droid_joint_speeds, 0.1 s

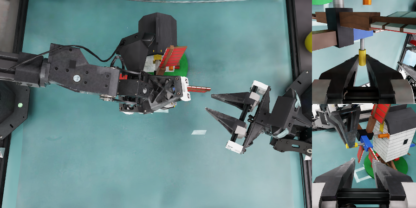R joints 34 -10 59 -105 61 139, -33 -125 193, 42 89 -18, 90 -43 -1, 26. L joints -5 8 8 7 42 -105, -26 -33 175, 5 -53 -85, 9 -84 53, 9. Camera -165 -11 786, 22 2 -98, 1 -100 -2

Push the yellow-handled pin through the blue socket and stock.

[0.00, 0.00, 0.00, 0.00, 0.00, 0.00, 0.60, 0.02, 0.00, 0.00, -0.02, 0.00, 0.04, 1.00]
